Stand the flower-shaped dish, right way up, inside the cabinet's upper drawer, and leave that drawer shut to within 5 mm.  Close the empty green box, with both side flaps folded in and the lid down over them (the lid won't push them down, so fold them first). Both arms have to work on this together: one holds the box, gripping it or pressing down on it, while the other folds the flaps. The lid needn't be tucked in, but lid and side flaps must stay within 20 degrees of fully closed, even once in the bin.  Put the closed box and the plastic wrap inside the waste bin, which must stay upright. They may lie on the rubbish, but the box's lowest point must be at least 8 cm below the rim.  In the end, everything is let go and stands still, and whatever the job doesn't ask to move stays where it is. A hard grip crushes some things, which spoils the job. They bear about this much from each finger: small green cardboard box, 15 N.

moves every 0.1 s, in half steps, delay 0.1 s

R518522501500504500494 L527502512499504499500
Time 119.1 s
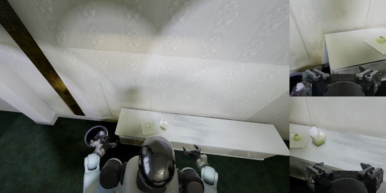C550 R603775335489558581599499514104e575738190 L433778352526559577594502467104e434741208

R537544499500506500494 L553506522497508497500
R545556498501508501491e523488496 L569502528500512497500e450500522
R547556500501510501494e531484496 L569502528500512497500e442496525
R544560494499508501491 L569508523498512496500
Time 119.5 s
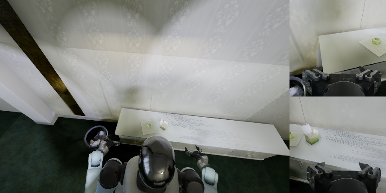C550 R610782335493557582600499509096e577738191 L443779357530559575593500462104e429742211

R542558496499508501493 L570506527498512496500
R545556498500508500490 L568506527498510496500e461518543
R545556498500508500493e524502509 L568504527498510496500e457516547
R545556498499508501491e527502509 L567508524497512497500
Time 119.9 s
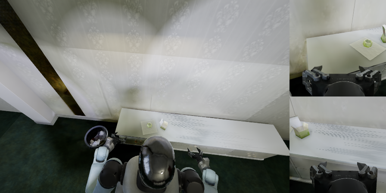C550 R619794334498557582600499503086e579739192 L456780362537559571589497455104e420745219

R544558497499508501494 L568504527498512496500
R545556498501508501491 L566508526497512497495
R545556498501508501493 L566510526497512497495e421488579
R545556498500508500490 L567510524497512497500
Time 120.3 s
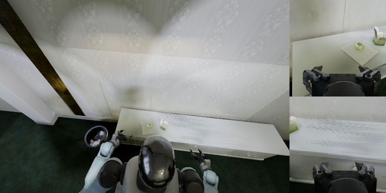C550 R630806334503556583600500497075e583742195 L472781368545559566585494448100e406745234

R545556501500508500493e521514519 L567508524500512497500
R547556500500508500491e522514520 L567508524500512497500
R545556498499508501494 L566510523497512497500e464500589
R545556498501508501491 L566510523497512497500e467500592
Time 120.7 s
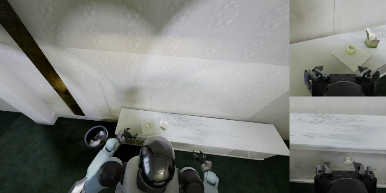C550 R638815334507556582600500492066e585745199 L484783372551559562581491442099e399746247

R547554500501508501493 L566510523497512497500
R527536498499506501495 L567510521498512496500
R507512501 L567510521498512496500
L567510519499508499495e503510576
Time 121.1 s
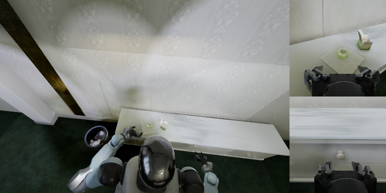C550 R645824333510556582599501487058e587748203 L498785376558558557575488435099e397748263

L564510519501504501495e509512573
L568510514503500503500
L573512513503496503500
L575512507501496501500
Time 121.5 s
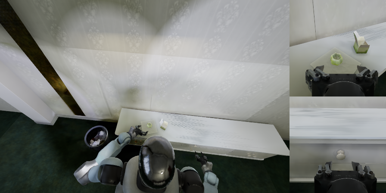C550 R645824333510556582599501487058e587748203 L511787380558559557575490435095e401752276

L572514507503496503500
L571514506503496503500
L572516501503496503500
L571516500504494504495
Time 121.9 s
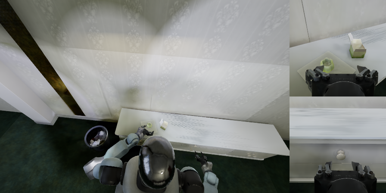C550 R645824334510556582599501487058e587749203 L525790381554558560578492438095e411759284

L571518497504494504495
Re508494497 L572518496503496503495e552520535
Re508494497 L564518496503496503500e544512541
L541510500
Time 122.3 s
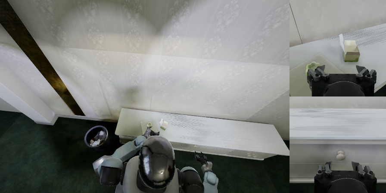C550 R645824334510556582599501487058e587748203 L540793381549558565581497441089e423765290

L534510499501498501500
L531508504e524500533
L534508499501496501500e519496542
L524506503
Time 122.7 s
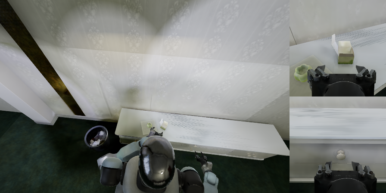C550 R645824334510556582599501487058e587748203 L546795381547557567582498443089e428766295

L524506498
L516506501e506490532
L511502502501498501500e500486541
L510502504
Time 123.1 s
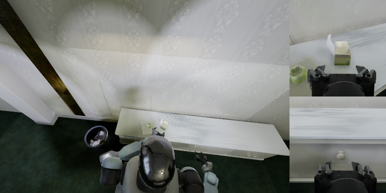C550 R645824334510556582599501487058e588748203 L550796381547557567583499444089e430765300

L513504501
L513504501e504488531
L511502502501498501500e502484540
L504500504
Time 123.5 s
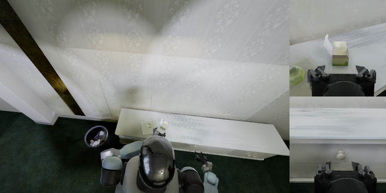C550 R645824334510556582599501487058e588748203 L553796381546557568583499444089e431764304

hold
hold
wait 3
R502516524 L515514519500500500495
R504530542 L525528534500498500495
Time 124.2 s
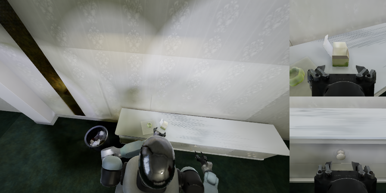C550 R645824334510556582599501487058e588748203 L554797381546557568583500444088e432763307

R503522538 L517524532
R504518531 L512522525500500500495e511486535
R505520530 L515518525500500500495e510482539
R503520530 L511518526
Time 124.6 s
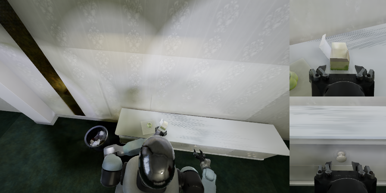C550 R645829341510556582599501487058e590752209 L558801387546557568584499445082e436762312

R504516523 L512514519
R502508513 L506510508
R503506511501500499495 L505508507500500500495e502488521
R502508513501498499495 L506508508500500500495e504486525
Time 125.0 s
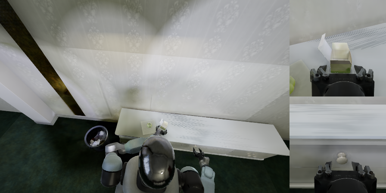C550 R646832345510556582599501487057e591755213 L560804390545558568584498445079e438760316

R501508514500500500493 L502506513
R502506513500500500495 L502508510
R502508513 L506506508
R502508510 L506506508
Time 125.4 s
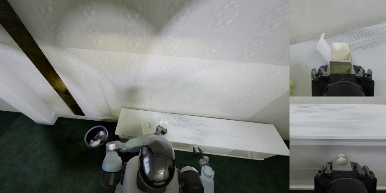C550 R646833347510556582599501487051e592756215 L561805392545558568584500445075e439759318

R500506511 L506506508e503490517
R500502508500500500495 L504504504500500500495e501490517
R502500504500500500495 L499500504501500501495
R501500501499500499493 L497502500501500501493
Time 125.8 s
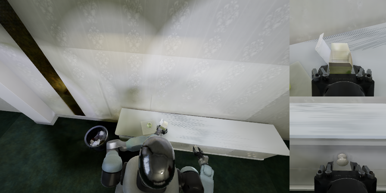C550 R646834348510556583599501488048e592756216 L562806393545557568584499445073e440758320

R501500501499500499493 L497500500500500500493
R500500503500500500493 L499500501500500500493
R500500503500500500493 L499500501500500500493
R500500503500500500493 L500500500500500500493
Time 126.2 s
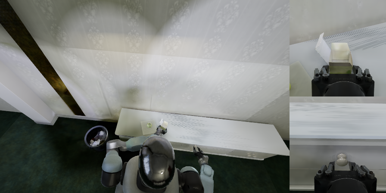C550 R646834348510556582599500487039e592756216 L562806393545557569584500445064e440757321

R500500500500500500493 L500500500500500500493
R499500501500500500493 L500500500500500500493
R499500501500500500495 L500500500500500500494
R499500501500500500495 L500500500500500500495
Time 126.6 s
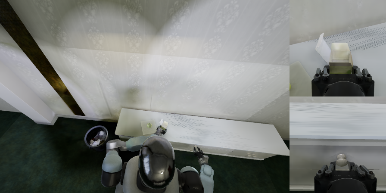C550 R646834349511556582599500487035e592756216 L562806393545557569584500446057e440757321

R497500500500500500506 L500500500500500500495
L500500500500500500495
L500500500500500500506
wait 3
R497500483 L494472500
R494500468 L489442500
R496500472 L494448503
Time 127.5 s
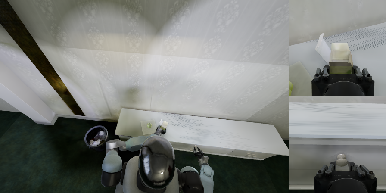C550 R646834347511556582599500487035e591756215 L560804393544558568584500446057e439757321

R494500459 L487456505503504500500
R490500437 L470462505503508506500
R490500434 L472456510504506504500e462462533
R490500437 L475468507506512508500e461452540
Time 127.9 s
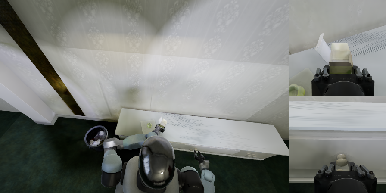C550 R645834337511556582599500487035e589752209 L556795394545558568582502443057e433753323

R489500432 L471478508509518514500
R489500430 L466484510509518514500
R489500430 L465484508509518514500
R489500427 L461486510508518515500e452430534
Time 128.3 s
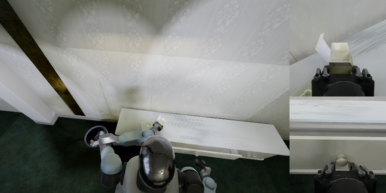C550 R644834324511556582599500487035e585747201 L550791395548559565574512434057e425744329

R487500428 L459488511509518514500e455424537
R489500444 L461486513510518515500
R491500459e505472477 L461490510508518515500
R492500479500498500518e514478485 L462488511509518514500
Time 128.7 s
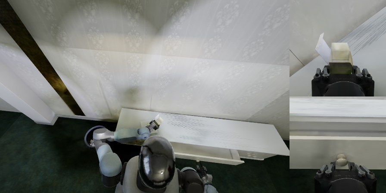C550 R642834312511556582599500487035e581742195 L542789397550560562563524426057e416731334

R494500492500498500518 L458488513509518514500e464430516
R497476494500500500513 L458490510508518515500e467424518
R502452489 L457486514509518514500
R497436492497500500500 L465490511508514512500
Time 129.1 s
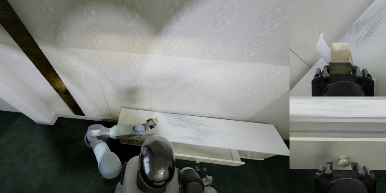C550 R640831310510556582599501488052e582738192 L534788400552562559550534420057e409719336

R486430501494500500500e506448467 L471494508506510511500
R480424506493498499500e507446469 L476492505506512508500e485452508
R485450505 L482496505503508506500e490454510
R482454513496500499507 L479494508505508507500
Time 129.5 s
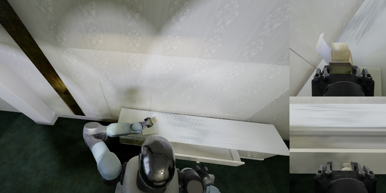C550 R636818310509560580599501489052e582729186 L527786402553563557540541418057e404710337

R472450518492502500507 L476494505505510510500
R464436527493498499505 L471492508505510510500
R459444536497496500505e515476492 L468490508506514511500
R456456541502494504500e523486499 L459492511509518514500e480448495
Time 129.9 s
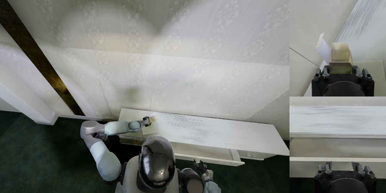C550 R630810313509564576599501488059e582725184 L523785402553565555531545416057e402704336

R452464543502492507500 L457490514509518514500e483448495
R454470544502492507505 L455490516508516515500
R451470550505492507505 L455490516508516515500
R452474549505492507500 L458488516509516514500
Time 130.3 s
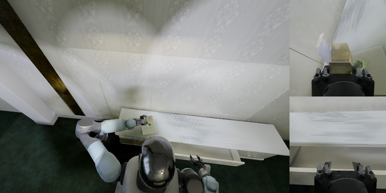C550 R620803322501563577600506493064e585725184 L515784404553568551514552416057e398695335

R454476550502492507500 L455490516509516514500
R454476553503494506500 L455490513509518514500
R454476553505494507500 L457490514509516514500
R451480550505492507506 L457490514508516515500
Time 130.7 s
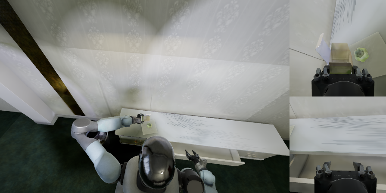C550 R610798331494562578599511499066e589729188 L506782406553570548497558419057e394689332

R454478553505492507506e536516525 L457490514508518515500
R454480550505494507505e541514527 L455488516508516512500
R455480548503494506505 L474494511505508507500
R450480549502492507500 L490498505
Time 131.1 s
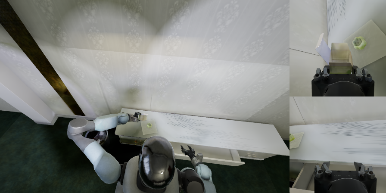C550 R600795341487559579599517504072e595733193 L498780409552572546482561423057e392685329

R452476551505492507500
R455478551505494507500e544514538
R454480550505494507500e554510542
R452480549503492506500
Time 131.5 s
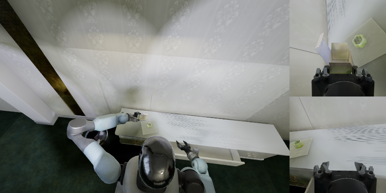C550 R590790351480557580597522509075e601738200 L497780409551573546482562423057e392684329

R452480549503494506507
R452478551505494507507e543516551
R452480551505492507505e554506553
R457482550504492504505
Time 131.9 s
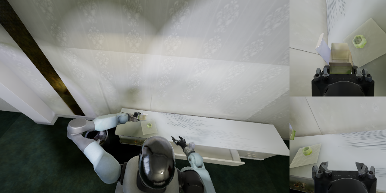C550 R578786362472553580595528515081e608743211 L498780409551573546481562423057e392684329

R455482551503494506500
R455482548502494507500e539512561
R457482550503494508500e546502565
R457484550503494506500
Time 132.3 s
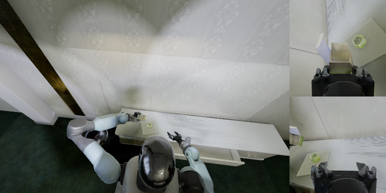C550 R568782372465550579592532521084e614746223 L498780409551573546482562423057e392684329

R457484550503494506500
R457482550505494507507e524510566
R455482551505494507507e531502570
R457486547503494506505
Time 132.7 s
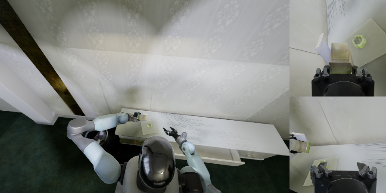C550 R558778380459546579590536525088e618749234 L498780409551573546482562423057e392684329

R454484544503494506505
R449486543502494507500e511508565
R451484542503494508500e518498566
R449488537499496501500
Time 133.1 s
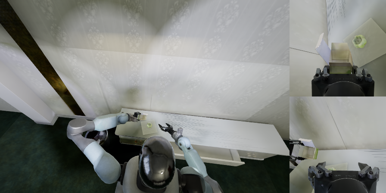C550 R547774389452542577586541531093e618753247 L498780409551573546482562423057e392684329

R445490533492500500500
R439484531492500500500e480520572
R439486525489502498500e482514576
R437488518486504495500
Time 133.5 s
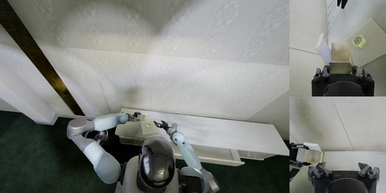C550 R535772395452546574586543529094e615757261 L498780409551573546482562423057e392684329

R431484515486504498500
R431486513486504498500e469506583
R434490510486504495500e476496587
R440490509488504495500
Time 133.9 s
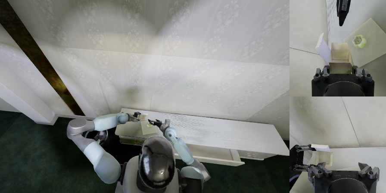C550 R521770397455556570588544521094e607761276 L498780409551573546482562423057e392684329

R462492509493502499500
R472498504493502499500e496486545
R476502505491504498500e505478554
R475498507493502496500
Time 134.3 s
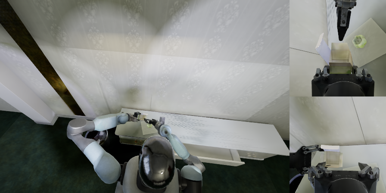C550 R512769397457561567588544517094e602760287 L498780409551573546482562423057e392684329

R480500506494502497500
R483500503496502499500e507478539
R489502503494502497500e523468540
R496502507
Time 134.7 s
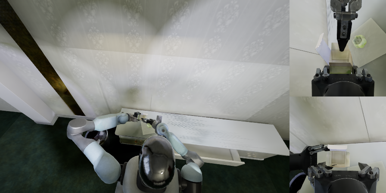C550 R506768398458564564589544514094e601757295 L498780409551573546482562423057e392684329

R495502506
R494504503497502497500e517472529
R496500504e526462537
R500500508497502497500
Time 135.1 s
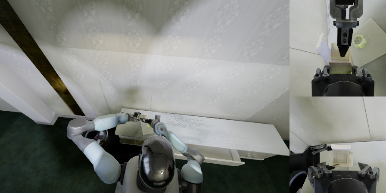C550 R504768398459565563589543514094e603753300 L498780409551572546482562423057e392684329

R502504504
R506502505e507490507
R507502504e509490505
R507504504
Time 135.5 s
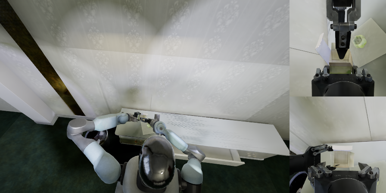C550 R503768398459566563589543513094e604750303 L498780409551572546482562423057e392684329

R506504503
R507504504
R506502503
R504502501
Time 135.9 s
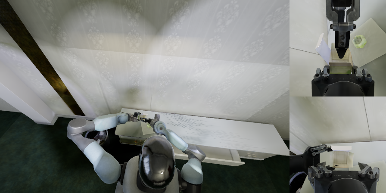C550 R504768398459567563590543513094e605750304 L498780409551572546482562423057e392684329

hold
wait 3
R492510509501502499500
R486518515
R479522511e499488518
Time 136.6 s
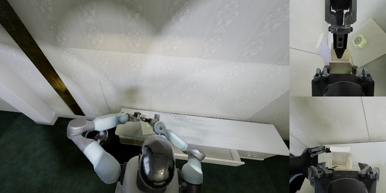C550 R503769400461566564590542512094e604750304 L498780409551572546482562423057e392684329

R490512507e512478519
R495508506501500499500
R493510507
R489512506
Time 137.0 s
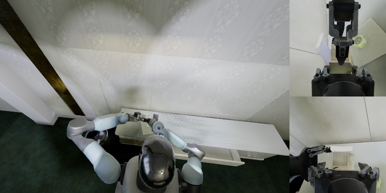C550 R501772401461566564590542511094e605748307 L498780409551572546482562423057e392684329

R492506503500502500460e502490510
R494502500500500500460e506490508
R500500500500498500460
R500502500500500500460
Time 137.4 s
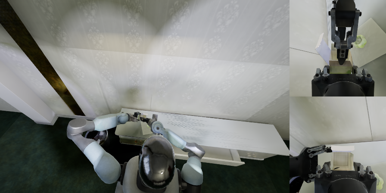C550 R500773402461566564590542511059e604747308 L498780409551572546482562423057e392684329

R500500500500500500468
R499500499500500500481
R499500499500500500493
hold
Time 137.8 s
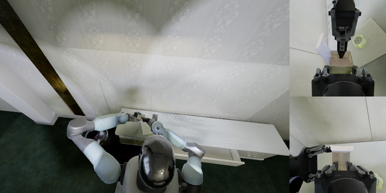C550 R500773402461566564590542511023e604747308 L498780409551572546482562423057e392684329

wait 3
R499502501
R496504504
R495506506
R496508507e503488511
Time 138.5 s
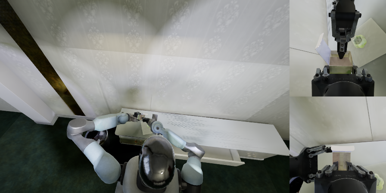C550 R500773403461566564590542511022e604747308 L498780409551572546482562423057e392684329

R496508507e505486513
R500506506
R500504503
hold
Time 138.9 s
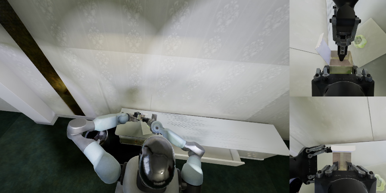C550 R499775403461566564590542511022e605745309 L498780409551572546482562423057e392684329

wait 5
R519464477
R538430450
R543400469
R538398491501496501500
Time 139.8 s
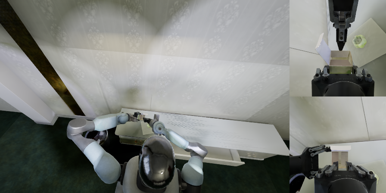C550 R504767398462567563590542510022e608743309 L498780409551572546482562423057e392684329

R530420533
R518446560
R506478541e508462529
R494506536e504470523
